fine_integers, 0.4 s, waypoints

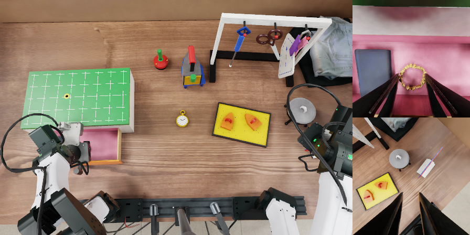R 185 -363 209, 36 -35 -87, -69 -72 0, 30. L 205 363 35, 34 2 -94, 4 -100 0, 51. Camera 25 35 903, 32 0 -95, -2 -100 0
18525,-36328,20945,26556,-10653,7116,2989,20462,36333,3541,-30845,-642,-5369,5069

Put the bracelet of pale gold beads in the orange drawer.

18532,-36331,20951,26548,-10654,7142,2962,20772,36098,3803,-30869,-418,-5560,3278
